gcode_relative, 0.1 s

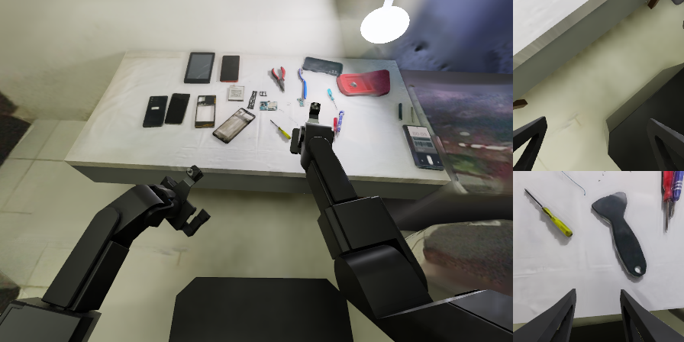R 638 -128 76, 47 -7 -88, -15 -99 0, 45. L 441 186 79, 35 -31 -88, -67 -74 -1, 99. Base. Camera 218 23 644, 50 0 -86, 1 -100 1

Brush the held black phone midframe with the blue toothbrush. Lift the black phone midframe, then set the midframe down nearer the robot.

T1 G91 G1 X0.0 Y0.0 Z0.0 A0.0 B0.0 C0.0 S44.6
M100 (base) 4.7 -1.5 0.1
